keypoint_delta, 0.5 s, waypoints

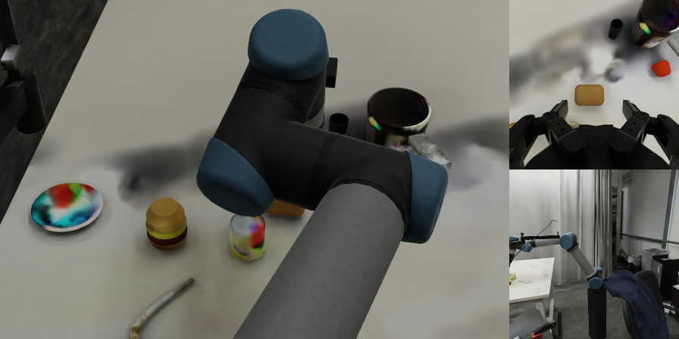R 51 668 733, 6 93 37, 99 0 -15, 85. Camera 1561, 0 67 74, 100 0 0

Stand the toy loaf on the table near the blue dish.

R488501500494500499503500498
